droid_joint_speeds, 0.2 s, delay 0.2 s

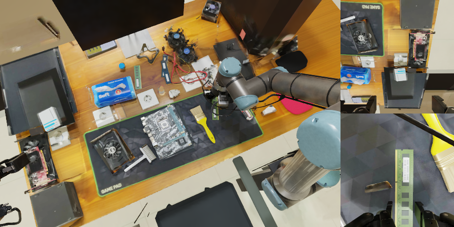R joints 94 -74 126 -141 -90 27, 447 -259 17, 0 0 -100, 40 92 0, 40. L joints 71 -127 112 -103 -82 -17, 371 476 438, 50 -2 -87, 0 100 -2, 88. Camera 126 109 1082, 30 -13 -95, -38 -92 0

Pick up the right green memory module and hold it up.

[0.01, 0.02, 0.00, -0.01, -0.01, 0.01, 0.56, 0.00, 0.00, 0.00, 0.00, 0.00, 0.00, 0.00]
